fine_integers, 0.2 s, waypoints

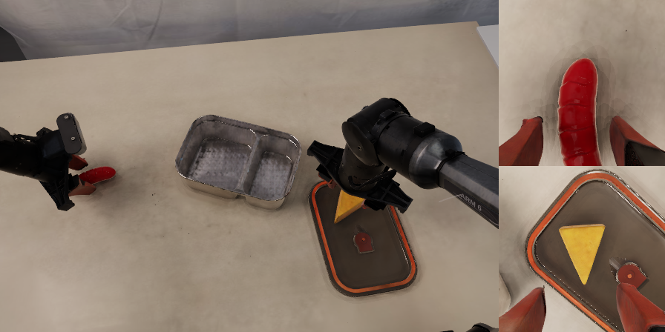R 271 -228 113, 14 -10 -99, -70 -71 -2, 53. L 403 239 28, 18 -39 -90, -95 -31 -5, 49. Camera -14 -24 717, 50 -6 -86, -13 -99 0
27093,-22775,11316,28533,-11745,2577,5329,40267,23909,2753,23167,-17017,5626,4861

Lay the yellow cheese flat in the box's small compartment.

27005,-22654,11011,28466,-11672,2473,5376,39892,23830,4212,23088,-16854,5434,4958
